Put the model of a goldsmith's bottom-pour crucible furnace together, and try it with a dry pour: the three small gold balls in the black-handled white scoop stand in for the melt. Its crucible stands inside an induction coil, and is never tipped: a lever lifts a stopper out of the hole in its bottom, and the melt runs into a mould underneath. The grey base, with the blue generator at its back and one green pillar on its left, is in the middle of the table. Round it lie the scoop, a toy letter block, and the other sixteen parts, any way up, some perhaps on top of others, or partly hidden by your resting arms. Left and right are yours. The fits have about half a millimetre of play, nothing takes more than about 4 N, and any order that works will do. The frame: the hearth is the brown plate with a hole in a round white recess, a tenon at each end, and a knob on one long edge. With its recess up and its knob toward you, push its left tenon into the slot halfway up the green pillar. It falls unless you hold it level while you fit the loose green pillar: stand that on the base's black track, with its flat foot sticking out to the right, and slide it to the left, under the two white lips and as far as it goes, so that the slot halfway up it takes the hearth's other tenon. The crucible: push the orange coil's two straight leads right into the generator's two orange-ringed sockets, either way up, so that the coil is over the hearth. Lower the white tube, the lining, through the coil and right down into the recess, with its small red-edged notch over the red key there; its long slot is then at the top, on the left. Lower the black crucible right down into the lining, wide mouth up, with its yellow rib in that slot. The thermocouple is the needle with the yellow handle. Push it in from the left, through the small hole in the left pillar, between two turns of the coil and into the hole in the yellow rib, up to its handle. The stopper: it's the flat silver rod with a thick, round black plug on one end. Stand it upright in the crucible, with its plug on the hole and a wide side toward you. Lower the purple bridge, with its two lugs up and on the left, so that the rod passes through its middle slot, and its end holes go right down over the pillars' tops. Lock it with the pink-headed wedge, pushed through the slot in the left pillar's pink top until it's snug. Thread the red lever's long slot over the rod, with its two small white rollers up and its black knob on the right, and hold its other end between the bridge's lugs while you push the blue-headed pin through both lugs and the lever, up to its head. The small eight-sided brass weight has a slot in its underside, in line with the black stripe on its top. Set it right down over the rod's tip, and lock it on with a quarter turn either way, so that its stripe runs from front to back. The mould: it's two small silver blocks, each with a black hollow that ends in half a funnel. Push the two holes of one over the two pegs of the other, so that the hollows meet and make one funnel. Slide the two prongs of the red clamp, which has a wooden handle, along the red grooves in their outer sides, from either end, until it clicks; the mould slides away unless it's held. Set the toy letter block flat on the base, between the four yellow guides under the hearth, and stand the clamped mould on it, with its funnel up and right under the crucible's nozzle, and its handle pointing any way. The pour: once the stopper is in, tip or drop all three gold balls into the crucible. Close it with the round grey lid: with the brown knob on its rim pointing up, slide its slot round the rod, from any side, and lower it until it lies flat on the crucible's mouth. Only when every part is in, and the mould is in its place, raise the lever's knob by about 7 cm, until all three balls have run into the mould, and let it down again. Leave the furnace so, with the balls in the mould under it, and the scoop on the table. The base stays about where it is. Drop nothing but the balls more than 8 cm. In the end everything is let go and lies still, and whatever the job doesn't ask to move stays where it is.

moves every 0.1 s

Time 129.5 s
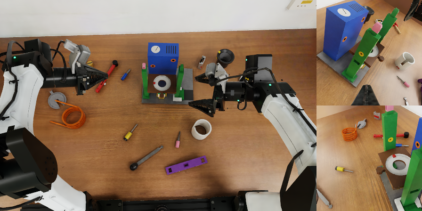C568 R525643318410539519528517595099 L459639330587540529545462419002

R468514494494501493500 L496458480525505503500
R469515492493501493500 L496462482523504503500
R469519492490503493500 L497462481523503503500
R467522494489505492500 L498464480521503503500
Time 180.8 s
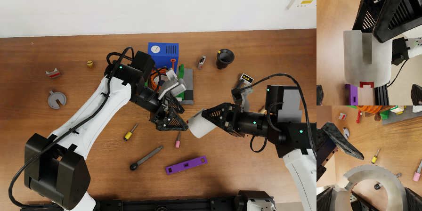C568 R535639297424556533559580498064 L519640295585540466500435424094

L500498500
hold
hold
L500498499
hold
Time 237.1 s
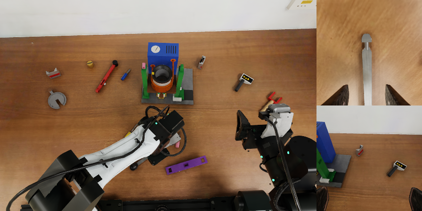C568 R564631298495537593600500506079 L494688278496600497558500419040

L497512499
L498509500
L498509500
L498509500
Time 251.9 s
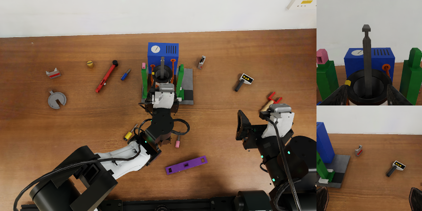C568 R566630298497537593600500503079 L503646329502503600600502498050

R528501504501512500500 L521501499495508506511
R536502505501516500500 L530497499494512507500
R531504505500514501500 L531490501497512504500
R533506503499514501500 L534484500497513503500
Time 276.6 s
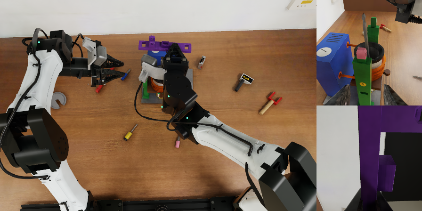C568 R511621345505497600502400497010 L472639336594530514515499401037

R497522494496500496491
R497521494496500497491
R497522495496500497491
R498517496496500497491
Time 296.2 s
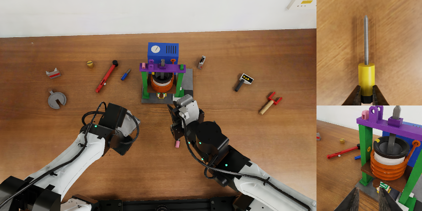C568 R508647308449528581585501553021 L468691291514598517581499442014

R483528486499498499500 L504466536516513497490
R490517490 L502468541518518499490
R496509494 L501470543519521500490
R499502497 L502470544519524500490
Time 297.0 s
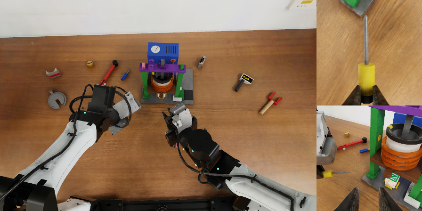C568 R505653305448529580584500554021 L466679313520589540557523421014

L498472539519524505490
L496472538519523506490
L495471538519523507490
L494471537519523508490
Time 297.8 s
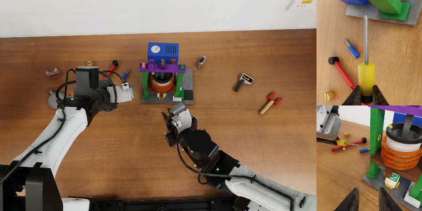C568 R505653305448529581584501554021 L461669332524577559521555419014

L496475523514515508490
L496476521513514508490
L496475523514513507490
L502478518512511505490
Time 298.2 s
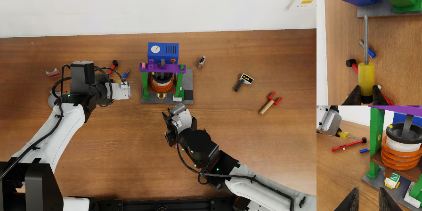C568 R505653305448529581584501554021 L459665338524573564506565424014

L508481514509509504490
L511483511507507502490
L511482511507506502490
L510483510506505501490
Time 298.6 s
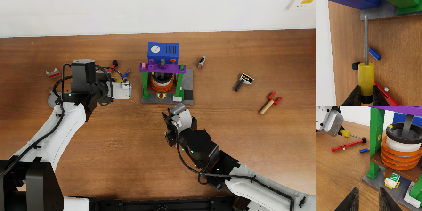C568 R505653305448529581584501554021 L460664340526571565501567426014

L510484509505504501490
L510485509505503500490
L511486508505502500490
L508486508505501500490
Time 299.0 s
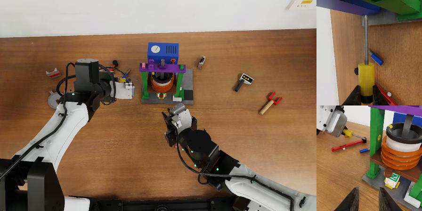C568 R505653305448529581584501554021 L463664340527570566499569427014

L504487507504501500490
L502488507503500500490
L502488507503500500490
L502488507503501499490
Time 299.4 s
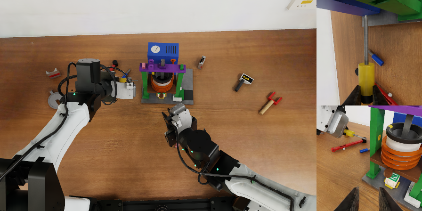C568 R505653305448529581584501554021 L463663340526570566498569428014

L502487507503501499490
L502489505503501499490
L501494502
L501497500
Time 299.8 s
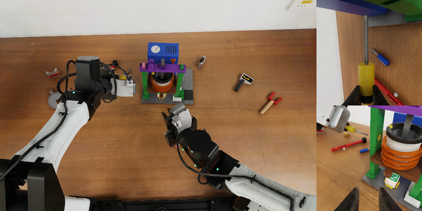C568 R505653305448529581584501554021 L463661342526569568498570429014

L501497500
L501497500
L501497500
L501497500
L500498500
L500498501
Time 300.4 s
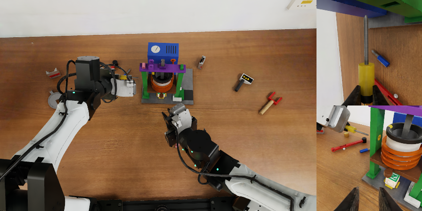C568 R505653305448529581584501554021 L464661342527569567498570429014

L500498500
L499498501
L499498501
L501498500
L503498500
L506498500
L508498500501501499490
L508498500
L506498500
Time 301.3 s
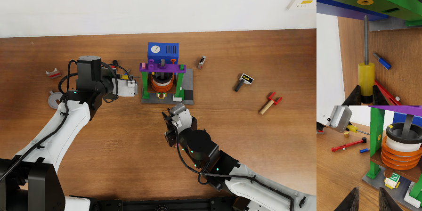C568 R505653305448529581584501554021 L465661342528568568498571430014

L507499499
L506499499
L504499500
L502499500
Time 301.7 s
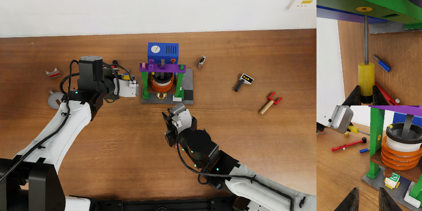C568 R505653305448529581584501554021 L467661342529568567497571430014

hold
hold
hold
hold
hold
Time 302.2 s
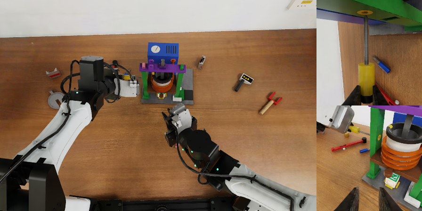C568 R505653305448529581584501554021 L467661342530568567498571429014

hold
hold
hold
L501500500
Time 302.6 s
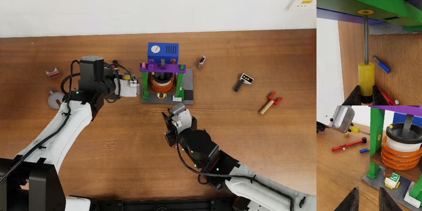C568 R505653305448529581584501554021 L467661342529568567498571429014

L504499500
L506500499
L506500499
L503500500
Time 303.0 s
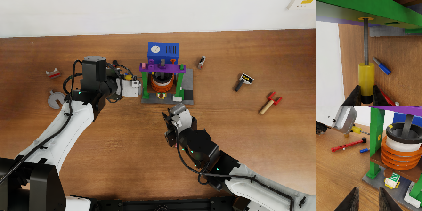C568 R505653305448529581584501554021 L469660342529568568498571430014

L503500500
L502500500
L502500500
L503500500
L503500500
L502500500
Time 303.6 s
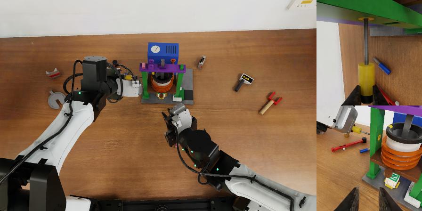C568 R505653305448529581584501554021 L469660342528568568498571430014

L502500500
L502500500
L502500500
L502500500
L502500500
L502500500
L501500500
L500499499
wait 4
L502499499500501499490
L503498498
L503499498
L503498498
L503499498
L502499498
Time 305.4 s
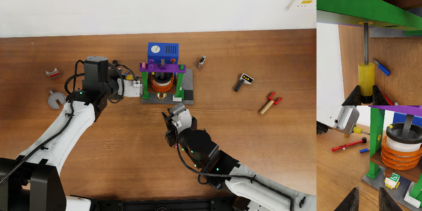C568 R505653305448529581584501554021 L469660341528568568498571430014

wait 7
L503499499
L507499499
L512499499
L517500499
L518500499
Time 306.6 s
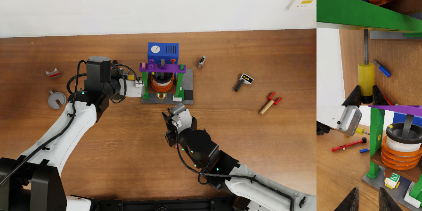C568 R505653305448529581584501554021 L471660341528568568498571430014

L518500499
L518500499
L519500500
L519500500
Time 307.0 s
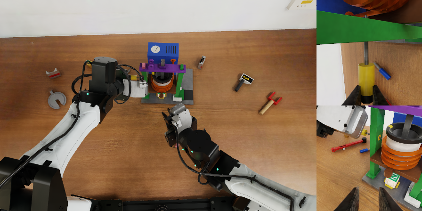C568 R505653305448529581584501554021 L473660341526568569498572430014

L518500500500502498490
L519500500500503498490
L520501500499503497490
L519501500499503497490
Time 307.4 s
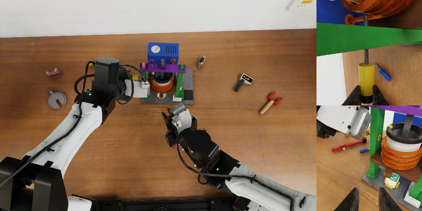C568 R505653305448529581584501554021 L474660341525568569498572431014

L518501501499503497490
L518501501499503497490
L518501501499503497490
L518501501499503497490
L518501501499504497490
L517501501499503497490
L517501501499504497490
L517501501499504497490
L517501501499504497490
L517501501499504497490
L516501501499504497490
L516501501499504497490
L517501501499504497490
L517501501499504497490
L516501501499504497490
L516501501499504496490
L517501501499504496490
L517501501499504496490
L516501501499504497490
L516501501499504497490
L517501501499504496490
L517501501499504496490
L516501501499504496490
L517501501499504496490
L517501501499504497490
L513501501499504497490
L510500501499504496490
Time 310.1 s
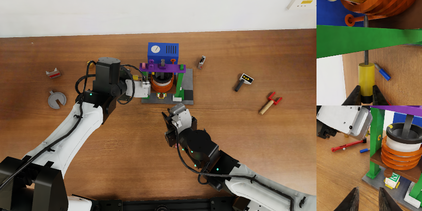C568 R505653305448529581584501554021 L475660341524568569498572430014

L505500501499504496490
L501500501500504496490
L501501501500504496490
L498501501500504497490
L495501500500504498490
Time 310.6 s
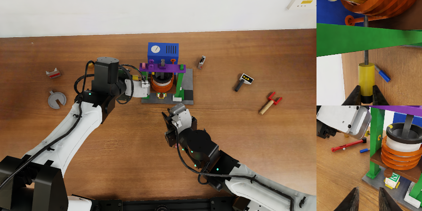C568 R505653305448529581584501554021 L475660341527568569499571430014

L492500500500504498490
L491500500500503499490
L490500500
L489500499
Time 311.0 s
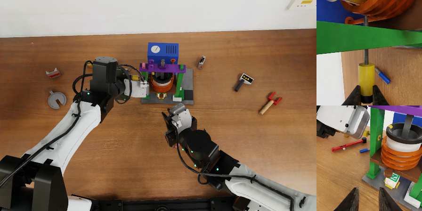C568 R505653305448529581584501554021 L475660341529567568498571430014

L489499500
L489500500
L489500500
L489500500
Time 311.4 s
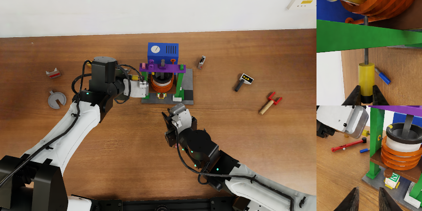C568 R505653305448529581584501554021 L475660341530567568498571430014

L489500500
L489500500
L489500500
L489500500
L489500500
L491500499
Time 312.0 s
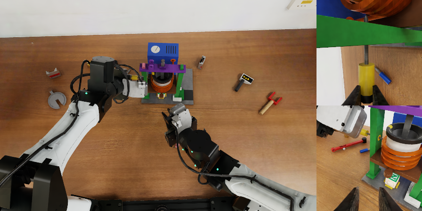C568 R505653305448529581584501554021 L474660341531567567497572430014

L492500499
L493500499
L494500499
L496500499
